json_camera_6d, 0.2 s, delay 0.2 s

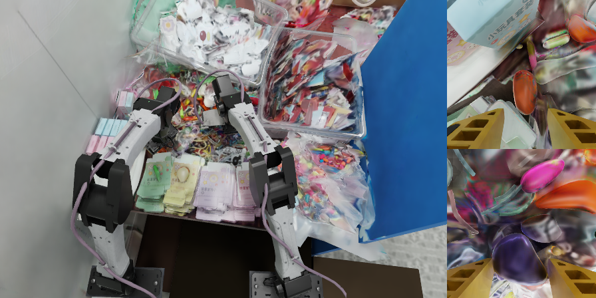R 31 -101 976, 5 7 100, -13 -99 7, 46. L -215 -20 909, -25 28 93, 67 -64 37, 37. Camera 914, 2 -40 -91
{"right": {"position": [0.031, -0.101, 0.976], "rotation": [-0.990, 0.136, 0.044, -0.132, -0.989, 0.072], "gripper": 0.046}, "left": {"position": [-0.215, -0.020, 0.909], "rotation": [-0.699, -0.714, 0.032, 0.672, -0.641, 0.372], "gripper": 0.037}}

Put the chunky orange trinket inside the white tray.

{"right": {"position": [0.031, -0.102, 0.974], "rotation": [-0.990, 0.133, 0.044, -0.130, -0.989, 0.069], "gripper": 0.043}, "left": {"position": [-0.215, -0.018, 0.911], "rotation": [-0.698, -0.715, 0.038, 0.673, -0.638, 0.374], "gripper": 0.038}}
